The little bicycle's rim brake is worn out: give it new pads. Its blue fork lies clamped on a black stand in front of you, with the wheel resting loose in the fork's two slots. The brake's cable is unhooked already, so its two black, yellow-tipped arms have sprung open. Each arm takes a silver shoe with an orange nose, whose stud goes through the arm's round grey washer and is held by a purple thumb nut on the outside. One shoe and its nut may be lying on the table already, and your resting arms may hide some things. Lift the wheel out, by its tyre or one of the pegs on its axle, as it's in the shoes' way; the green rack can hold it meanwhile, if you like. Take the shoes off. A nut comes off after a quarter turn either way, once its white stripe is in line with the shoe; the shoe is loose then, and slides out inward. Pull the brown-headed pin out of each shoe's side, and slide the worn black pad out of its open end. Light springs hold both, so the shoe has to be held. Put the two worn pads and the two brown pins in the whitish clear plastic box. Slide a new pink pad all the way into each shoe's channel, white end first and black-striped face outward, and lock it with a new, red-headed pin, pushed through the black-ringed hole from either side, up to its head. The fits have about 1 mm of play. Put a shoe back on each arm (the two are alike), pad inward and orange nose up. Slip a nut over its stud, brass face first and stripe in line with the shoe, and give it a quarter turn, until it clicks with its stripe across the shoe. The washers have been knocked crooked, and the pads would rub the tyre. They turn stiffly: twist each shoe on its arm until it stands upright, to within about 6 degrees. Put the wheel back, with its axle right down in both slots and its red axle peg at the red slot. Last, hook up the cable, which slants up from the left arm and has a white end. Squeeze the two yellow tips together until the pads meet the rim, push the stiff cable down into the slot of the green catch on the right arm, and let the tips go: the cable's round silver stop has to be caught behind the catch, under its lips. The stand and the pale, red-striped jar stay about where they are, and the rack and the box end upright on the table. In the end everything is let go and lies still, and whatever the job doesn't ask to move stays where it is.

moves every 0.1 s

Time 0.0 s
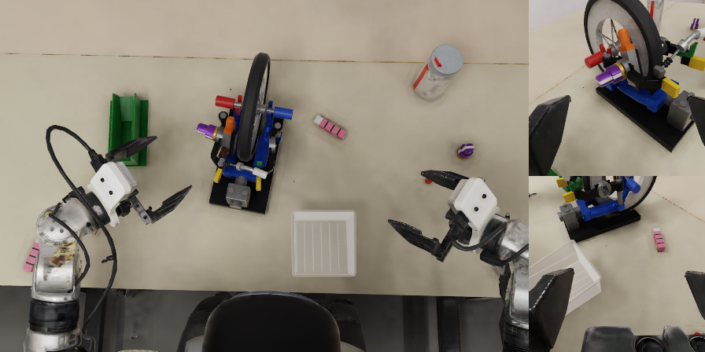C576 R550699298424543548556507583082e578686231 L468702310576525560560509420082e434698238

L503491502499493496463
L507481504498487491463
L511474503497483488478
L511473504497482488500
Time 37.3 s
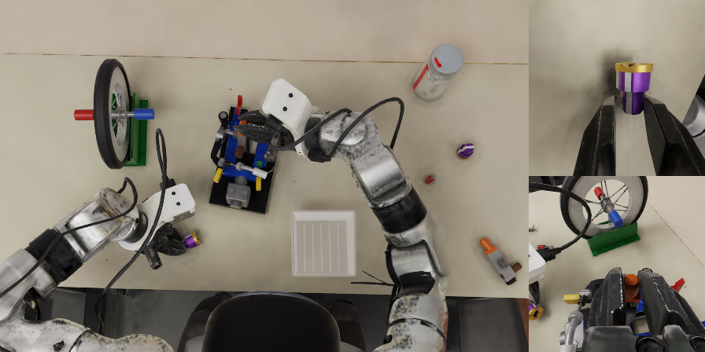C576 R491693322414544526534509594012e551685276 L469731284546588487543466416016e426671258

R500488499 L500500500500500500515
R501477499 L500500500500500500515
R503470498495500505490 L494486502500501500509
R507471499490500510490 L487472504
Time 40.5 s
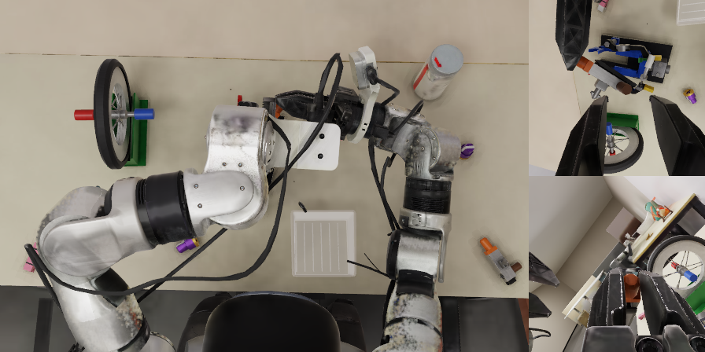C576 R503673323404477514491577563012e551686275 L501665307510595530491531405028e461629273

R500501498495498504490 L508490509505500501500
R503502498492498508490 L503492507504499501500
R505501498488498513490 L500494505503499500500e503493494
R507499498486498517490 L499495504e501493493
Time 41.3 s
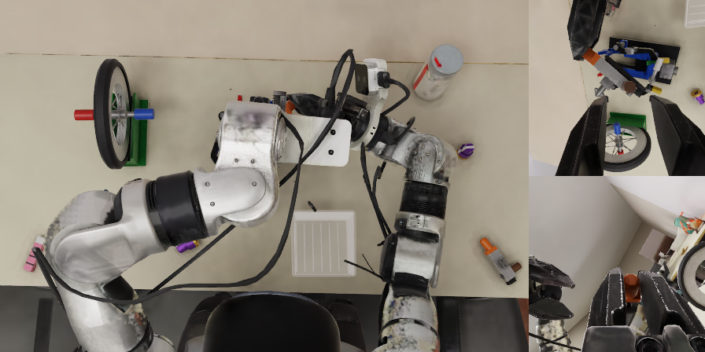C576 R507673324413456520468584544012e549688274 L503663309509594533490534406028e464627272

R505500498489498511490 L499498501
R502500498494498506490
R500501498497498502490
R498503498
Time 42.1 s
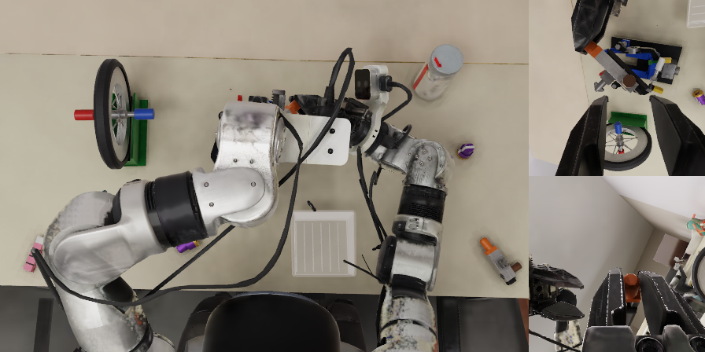C576 R509672323416451523461584538012e549690274 L502663309509594534491534407028e464627272

hold
hold
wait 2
L500506502501498499500
L500511504501497499500
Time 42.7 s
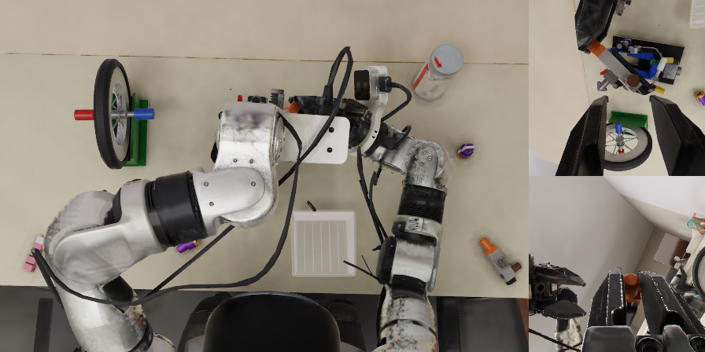C576 R508673323416451523461584537012e549690273 L502664310509593535493535407028e464627272

L501513503501497499500
L501508502
L502507501501499499500
L502508501
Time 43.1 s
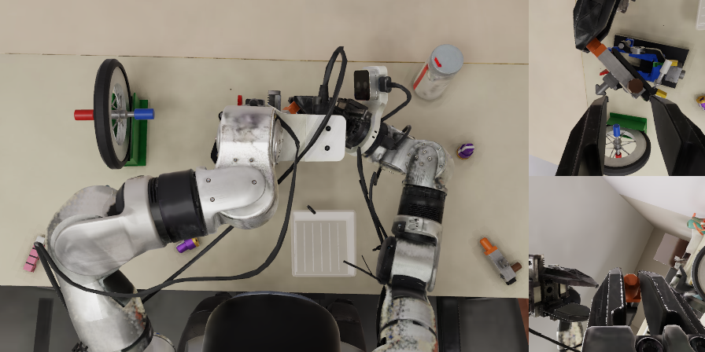C576 R508673323416451523461584537011e549690273 L502667311509593536496537407028e463629274

L502509501500499499500
L502506501
L503505501
L503506501
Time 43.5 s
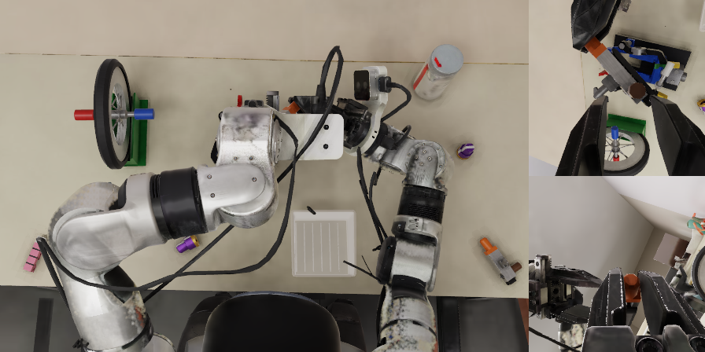C576 R508673323416451523461584537012e549690273 L502669312508593536498537407028e463630275

L503505500
L503503499e501498498
L503501498
L502501499
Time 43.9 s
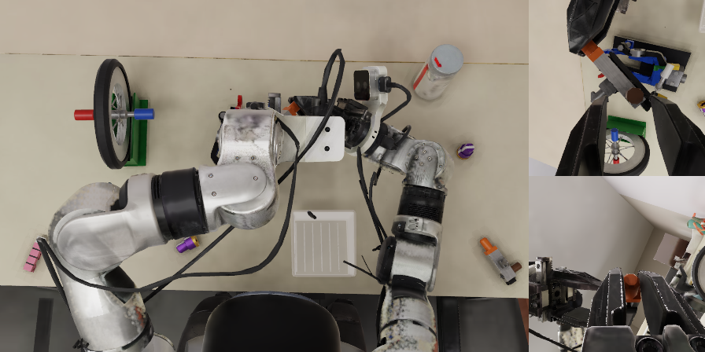C576 R508673323416451522461584537011e549690273 L502670311509593536498537407028e463630275

L501501500500500500472
L501500500500500500472
L501500500500500500486
L502500500500500500490
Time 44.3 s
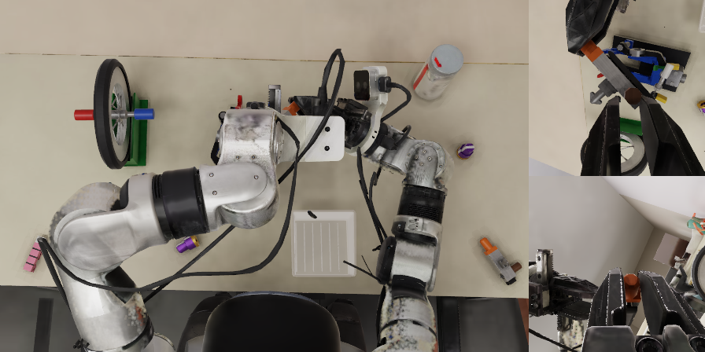C576 R508673323416451523461584537011e549690273 L502671311508593536498536407010e464630275

L501500500500500500490
L501500500500501500490
hold
hold
hold
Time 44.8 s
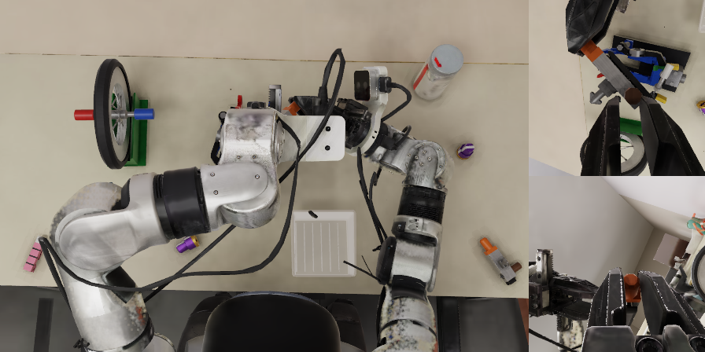C576 R508673323416451523461584537011e549690273 L502671311508593536498536407010e464630275

hold
L502496499
L504493497
L507486495
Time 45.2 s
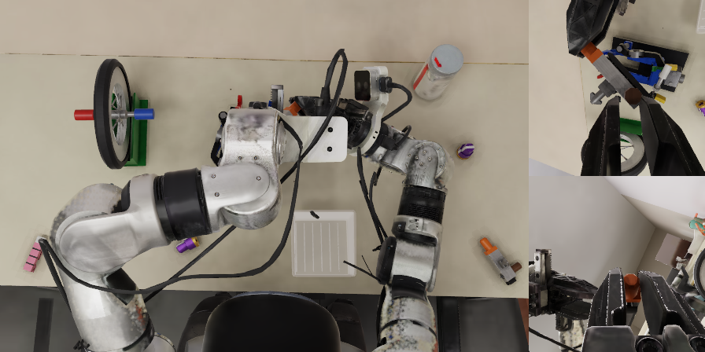C576 R509672323416450522460584537011e549690273 L503669311509593536497536407010e465629274

L509482494
L509480493
L509480494
L509496492499504496490
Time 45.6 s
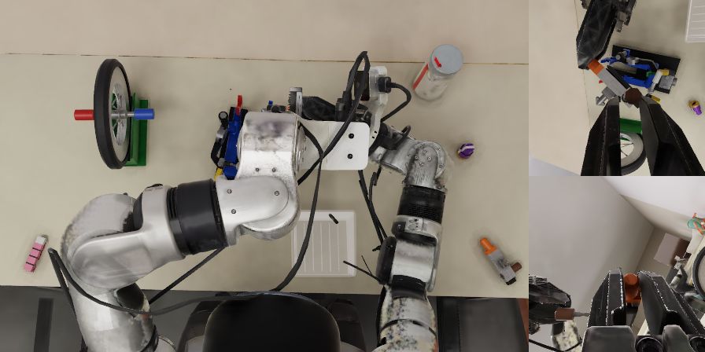C576 R508673323416451523461584537011e549690273 L508662307510593536495537407010e468626271

L513511489498511493490
L516526483497516491490
L518531481498517491490
L513523485499513493490
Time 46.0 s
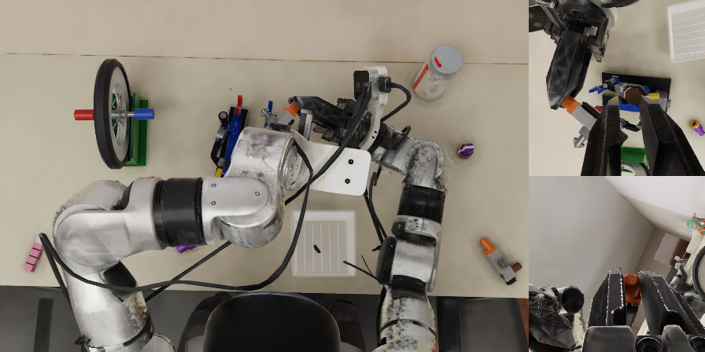C576 R508673323416451523461584537011e549690273 L513671303525592529482534408010e463632276

L513523486499512494490
L513527487499513493490e491518510
L512529486498513494490e490519510
L513529486499513493490
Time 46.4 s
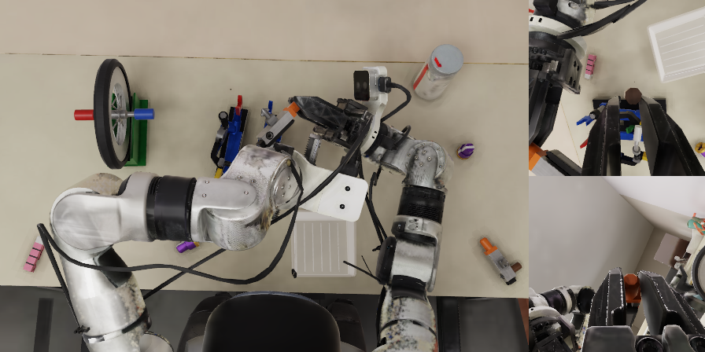C576 R508673323416451523461584537011e549690273 L517681299536590523471534410010e460639280

L514532486499514493490
L513531486499514493490
L514530487500514493490
L513532489500513493490
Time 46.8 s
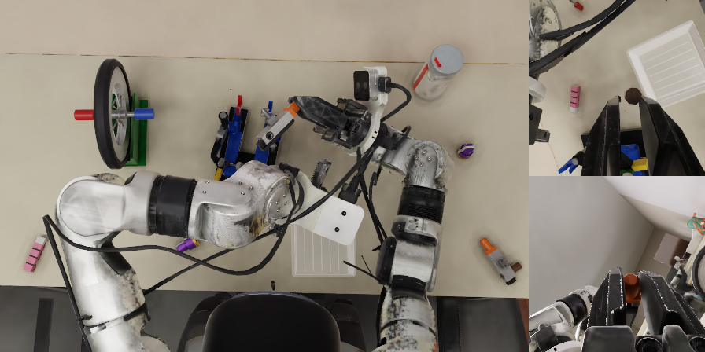C576 R508673323416451523461584537011e549690273 L521693294547587512460533414010e458649283

L512532489500513494490
L513533488501513494490
L513535488501514494490
L511532489501512494490
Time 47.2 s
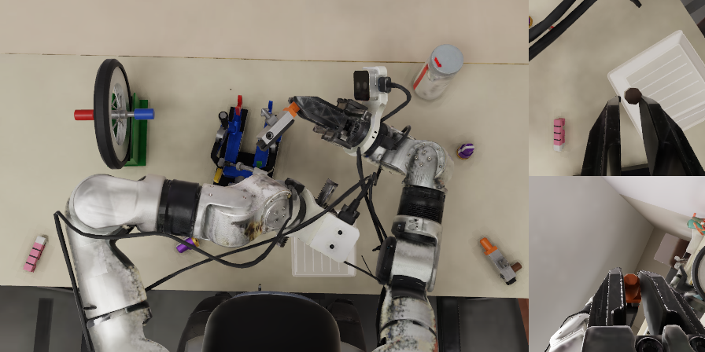C576 R508673323416451523461584537011e549690273 L526706289555584503451535420010e457658285

L507527493501509496490
L504524497501505498490
L503521498501503499490
L502515498
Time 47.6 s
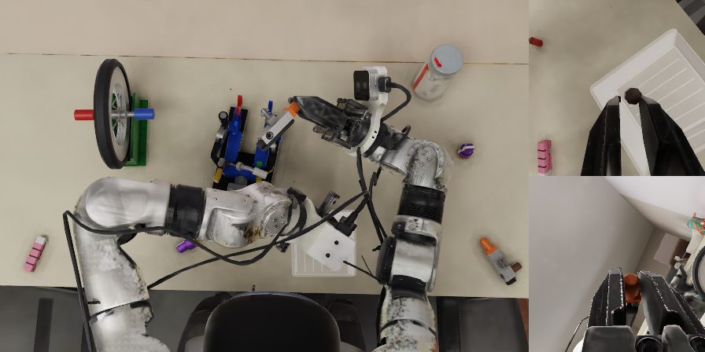C576 R508673323416451522461584537011e549690273 L527715288558582499447537423010e458664286

L501512499
L500511499
L500510499
L501508499
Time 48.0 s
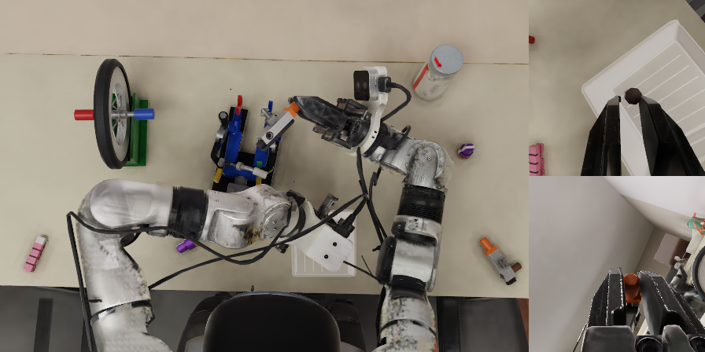C576 R508673323416451522461584537011e549690273 L527719288558582500447537424010e458667286

L501508498
L501508498
L501508498
L501505498e500509499
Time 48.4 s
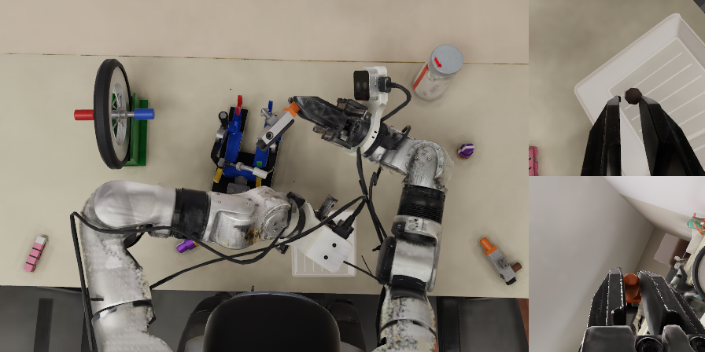C576 R508673323416451522461584537011e549690273 L527722288558582500447537424010e458669285

L500503498e499507499
hold
L502497499
L502497498
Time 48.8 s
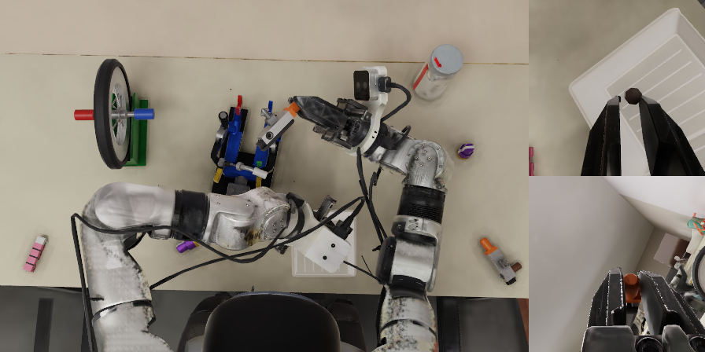C576 R508673323416451522461584537011e549690273 L527722288557582500447537424010e458670285

L502497498
L501498498
L501499497
L501500498
